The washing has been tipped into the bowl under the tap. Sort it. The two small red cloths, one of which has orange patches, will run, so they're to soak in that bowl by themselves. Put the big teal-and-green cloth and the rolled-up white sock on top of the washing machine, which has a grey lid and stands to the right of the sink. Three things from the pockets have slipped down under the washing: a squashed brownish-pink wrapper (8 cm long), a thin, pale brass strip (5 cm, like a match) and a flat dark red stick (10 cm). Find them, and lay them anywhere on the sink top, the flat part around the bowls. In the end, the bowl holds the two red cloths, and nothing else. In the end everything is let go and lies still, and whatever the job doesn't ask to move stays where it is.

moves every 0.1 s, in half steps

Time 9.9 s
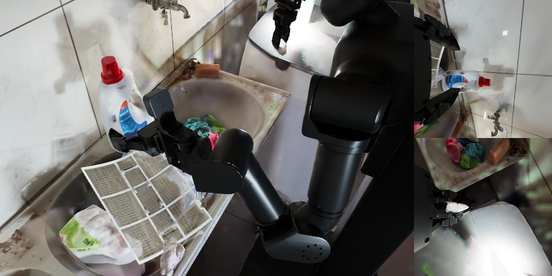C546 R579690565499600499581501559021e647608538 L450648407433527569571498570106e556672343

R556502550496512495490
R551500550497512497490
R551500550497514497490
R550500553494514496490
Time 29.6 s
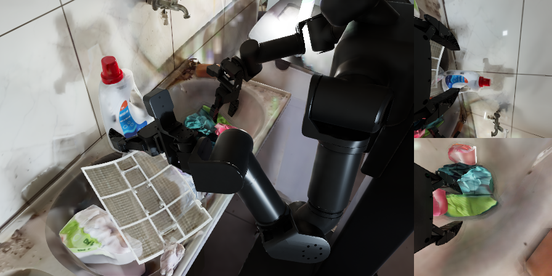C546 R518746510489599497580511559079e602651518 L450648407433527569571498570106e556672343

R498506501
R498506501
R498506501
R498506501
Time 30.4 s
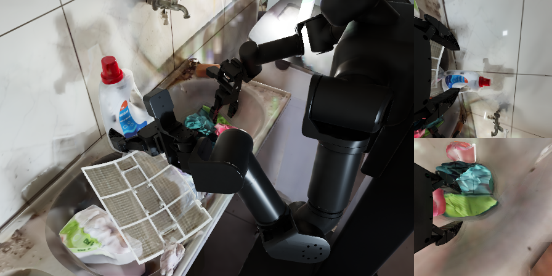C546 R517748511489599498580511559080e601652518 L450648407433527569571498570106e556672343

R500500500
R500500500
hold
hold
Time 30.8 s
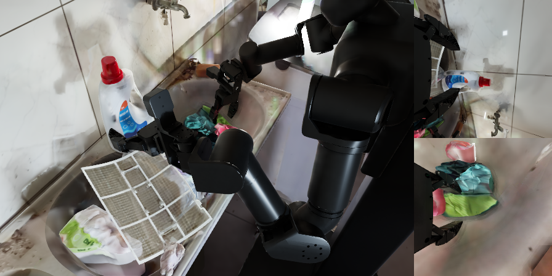C546 R517748511489599498580511559080e601652517 L450648407433527569571498570106e556672343

hold
hold
hold
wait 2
R496502495499500503500
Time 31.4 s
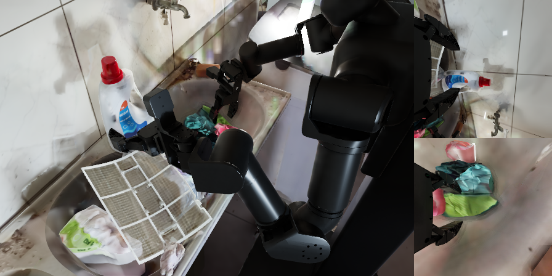C546 R517748511489599498580511559080e601652517 L450648407433527569571498570106e556672343

R490506491496498506500
R487508486492498512500
R489510485489500515500
R495508489491500510500
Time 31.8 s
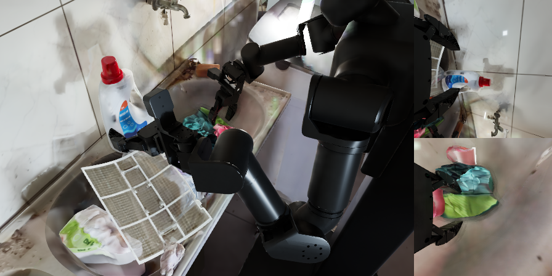C546 R515750509480598493578520559080e603652518 L450648407433527569571498570106e556672343

R495506489491500508500
R492508486488500514500
R496508491491500510500
R498510490491500510500
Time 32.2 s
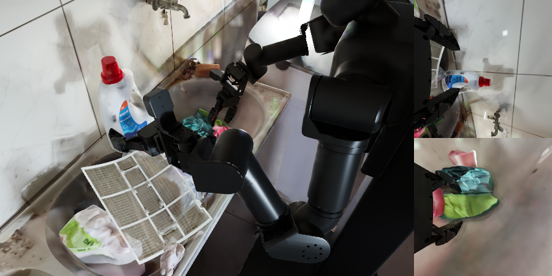C546 R513751507473595486576530557080e605652518 L450648407433527569571498570106e556672343

R493510488488500514500
R496508491489500511500
R500504494495500504500
R500502494
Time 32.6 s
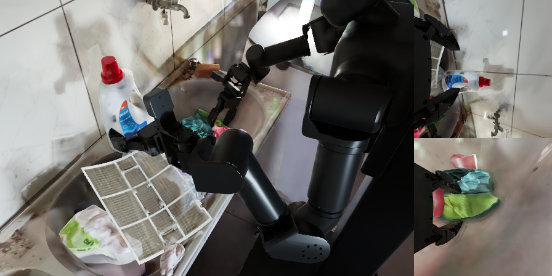C546 R513752507467593482574537556080e607653518 L450648407433527569571498570106e556672343

R500502496
R500502494
R500500500
hold
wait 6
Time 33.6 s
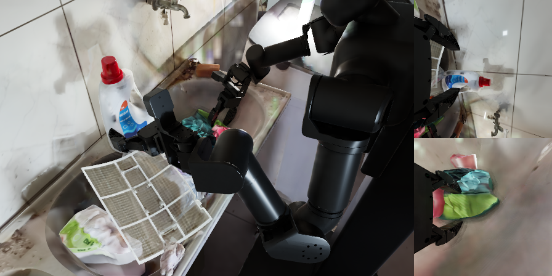C546 R513752507467593482574537556080e606653518 L450648407433527569571498570106e556672343

R499502498500500500460
R497504499500500500460
R500504500500500500460
R497500499500500500460
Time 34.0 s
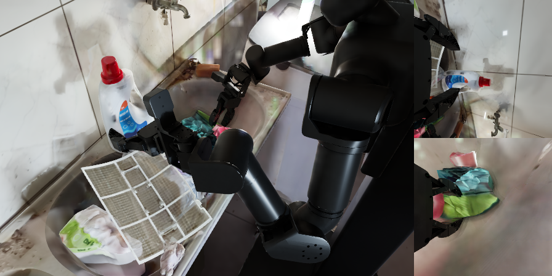C546 R513753507467593482574537556060e606653518 L450648407433527569571498570106e556672343

R497500499500500500460
R497500499500500500460
hold
hold
R497486497506498498490
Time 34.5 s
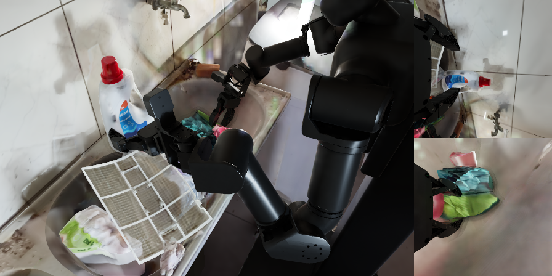C546 R513753507468593482575536556060e606653518 L450648407433527569571498570106e556672343

R496474495508498494490
R493466494510498493490
R491466495510498493490
R491464493514496492490
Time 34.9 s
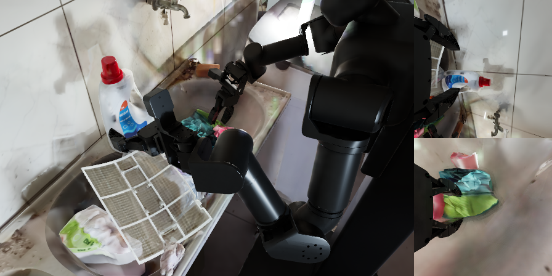C546 R512747506474596489576527560060e605652518 L450648407433527569571498570106e556672343

R489462494517494489490
R487456490522492484490
R486454488525492483490
R487454484525492483490
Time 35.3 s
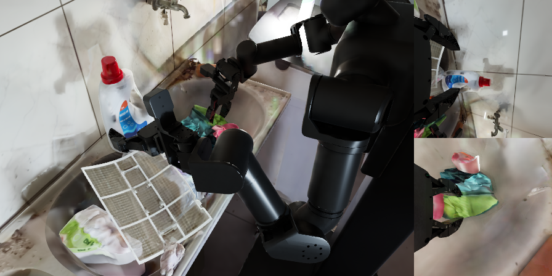C546 R511739504487599505575507566060e599651516 L450648407433527569571498570106e556672343

R488454488525492481490
R491472493515496489490
R493490499
R503500507
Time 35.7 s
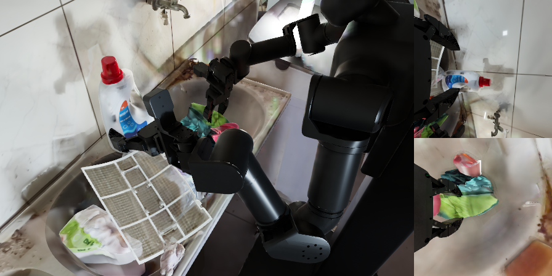C546 R509735502493599512573497568060e593651514 L450648407433527569571498570106e556672343

R502500506
R502500506
R502500506
R502500506
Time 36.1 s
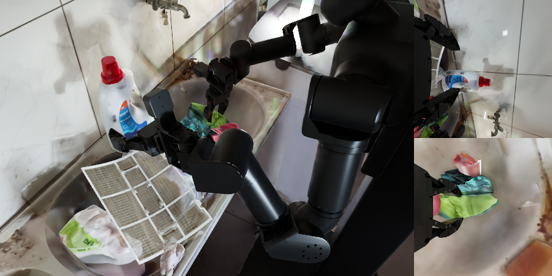C546 R509735502493599513573497568060e593651514 L450648407433527569571498570106e556672343

R502500504
R502500504
hold
hold
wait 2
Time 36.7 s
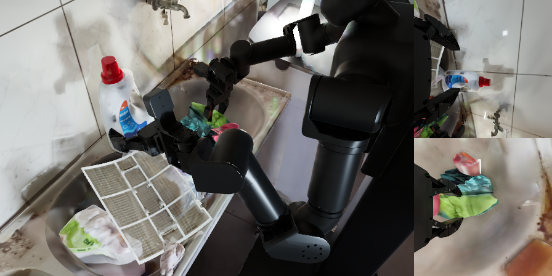C546 R510735503493599513573496568060e592650514 L450648407433527569571498570106e556672343

R497480497512490493490
R494462492522480486490
R483450479525476487490
R484452483526476485490
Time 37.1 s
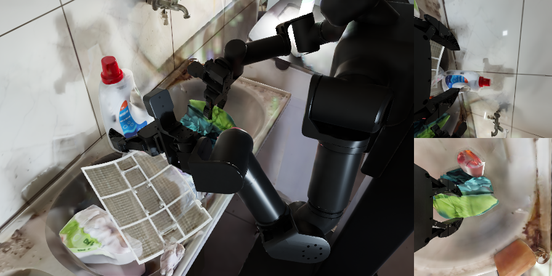C546 R509727501500596527564479574060e585647512 L450648407433527569571498570106e556672343

R487454484526476485490e422414511
R485450491531474485490
R486448497535472485490
R485448495532474484490
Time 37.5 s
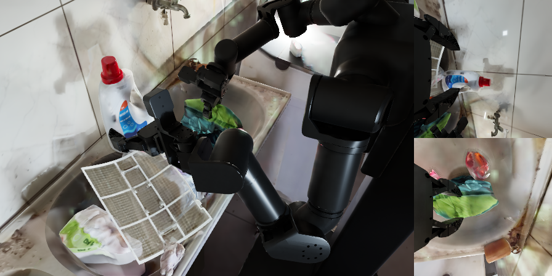C546 R508719497505589544547459578060e571630511 L450648407433527569571498570106e556672343

R485446500532474484490
R482444503533476486490
R485464506521486493490
R489484511509496501490
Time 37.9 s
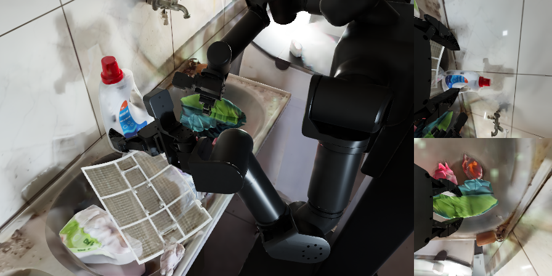C546 R506711496505581559533443575060e560617504 L450648407433527569571498570106e556672343

R498496510
R499498503
hold
hold
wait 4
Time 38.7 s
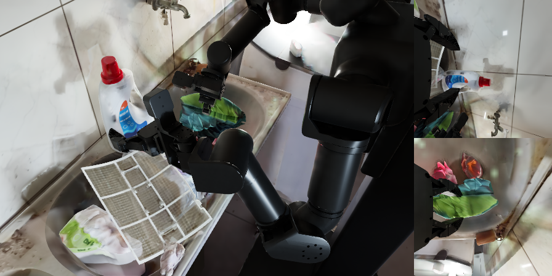C546 R506711497505581559534443575060e560617504 L450648407433527569571498570106e556672343

R506468508492492512490
R511436515484486524490
R514414518480486530490
R515414511478484531490e581418589
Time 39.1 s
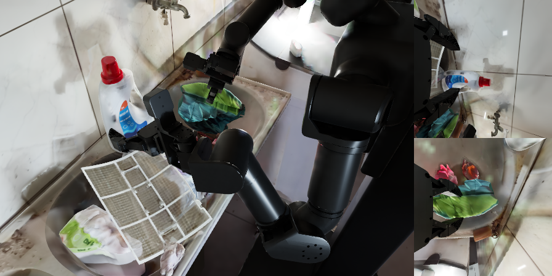C546 R508699500486586550535457583060e572608520 L450648407433527569571498570106e556672343

R517416510478484529490e590418579
R517412521482484529490
R519418520480486530490
R523420518478484531490
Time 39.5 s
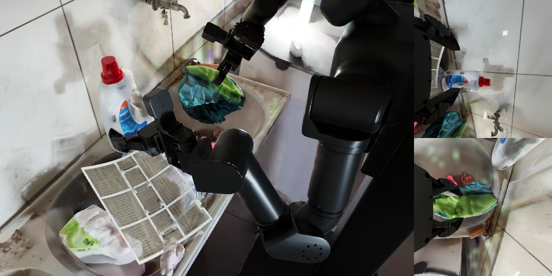C546 R511683503463587534532478592060e593597535 L450648407433527569571498570106e556672343

R527422523478484531490
R531426528480486530490
R540430533491494519490
R547432539504504509490
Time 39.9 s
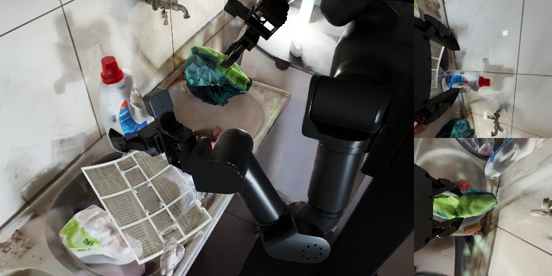C546 R519669509448582523528491596059e619595541 L450648407433527569571498570106e556672343

R544438538509506505490
R542448537510506502490
R544458538510506502490
R546460537510504502490
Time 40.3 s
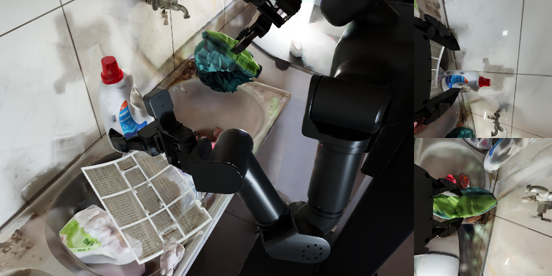C546 R528660517448580531532485593059e631594541 L450648407433527569571498570106e556672343

R549464540510506502490
R548464541508506503490
R549468540507506501490
R550468542510506502490
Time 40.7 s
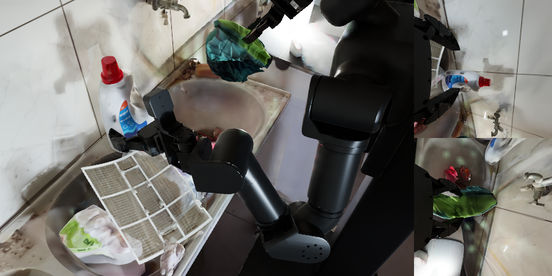C546 R538654526449578538536480591059e644596539 L450648407433527569571498570106e556672343

R552470541510506502490
R557474541510506502490
R557476541507508501490
R557480541506510500490
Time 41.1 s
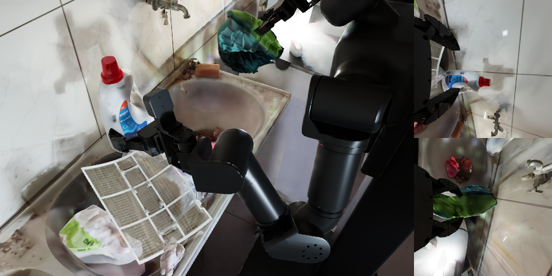C546 R550650534451575544541474588059e656601534 L450648407433527569571498570106e556672343

R557482541503514497490
R559486538500516496490
R559488542502516495490
R561492542502516495490e541498474
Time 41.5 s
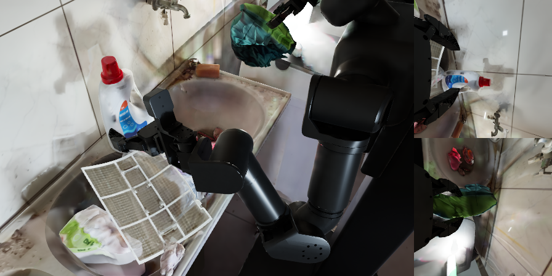C546 R561648541458576549547472584059e663604531 L450648407433527569571498570106e556672343

R561494542500516496490e544492471
R565500540500516494490
R565502540502516495490
R565500540502516495490
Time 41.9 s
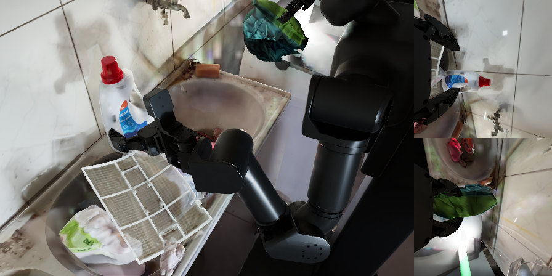C546 R575647549467577555556469577059e672604524 L450648407433527569571498570106e556672343

R566500537500516494490
R564500538500516496490e538482467
R565500540502514495490e537474465
R569500540501514493490
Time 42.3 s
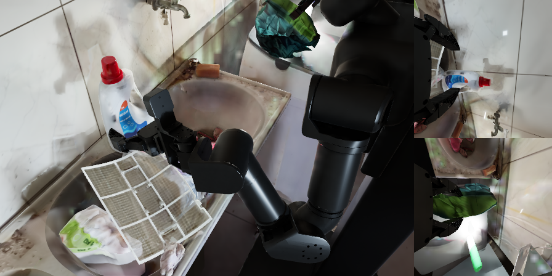C546 R587647557476578558562467571059e679602518 L450648407433527569571498570106e556672343

R567502539500516494490
R565500540500516496490
R567500539501516493490e524472470
R567502539501518493490e522462471
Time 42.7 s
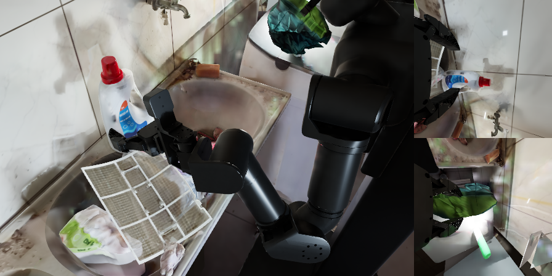C546 R599648564484579560567465565059e683601513 L450648407433527569571498570106e556672343

R565506540500518494490
R563510541498518496490
R561514542497518499490
R559520542496516502490e515490479
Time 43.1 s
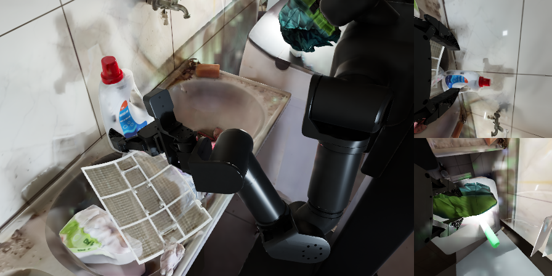C546 R612650573494579561575463556059e686598508 L450648407433527569571498570106e556672343

R557522543494516502490e512490482
R559524542494520502490
R557528541494520502490
R557528541494518502490
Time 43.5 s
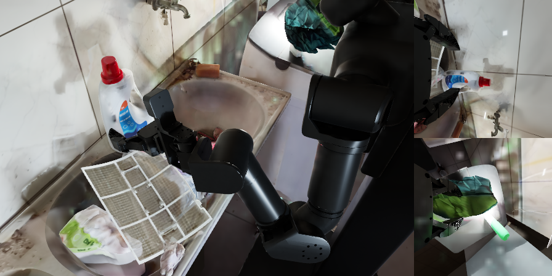C546 R623655582500581559582466547059e688598506 L450648407433527569571498570106e556672343

R557528541492514501490
R558528539490510498490
R557528537490508496490
R556528535488506497490
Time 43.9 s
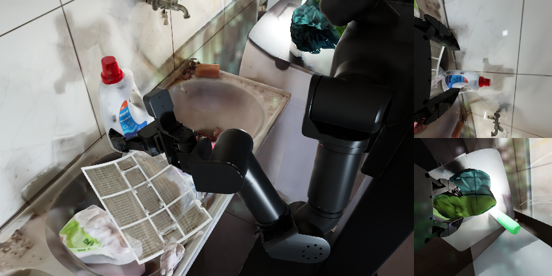C546 R634660590504585553584468544059e687598507 L450648407433527569571498570106e556672343

R556530535488506498490e492486512
R556532535490508498490e490482513
R555536533490506496490
R554540531488504497490
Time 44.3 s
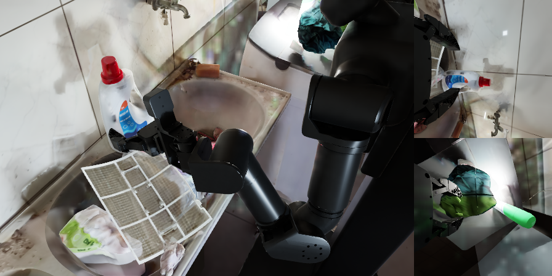C546 R645667597507588547585470543059e685596510 L450648407433527569571498570106e556672343

R551546528486502497490
R550548525486502497490
R545550524487502499490e481482521
R544556523487500499490e478478525
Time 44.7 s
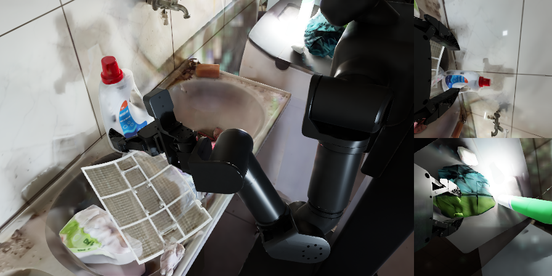C546 R654676603507592539586474545055e681596515 L450648407433527569571498570106e556672343

R546562517483498496490
R543564514480498498460
R532560515480498500467
R528552510482498499478
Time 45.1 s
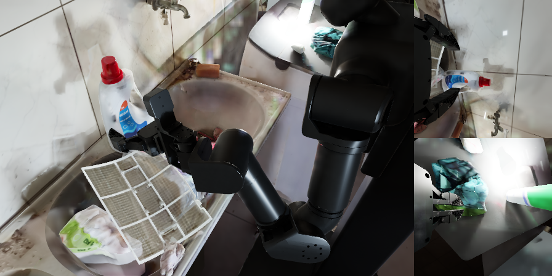C546 R660687607506596527585480550005e675595521 L450648407433527569571498570106e556672343

R521544504485498500490
R513526501491500499500
R513522501491500499500
R510524502492498501500
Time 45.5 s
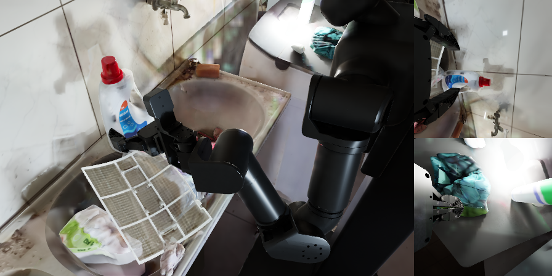C546 R663693608505598521584485552000e670596526 L450648407433527569571498570106e556672343

R511526500491500499500
R510520498493500499500
R508518499494498500500
R509516501494498500500
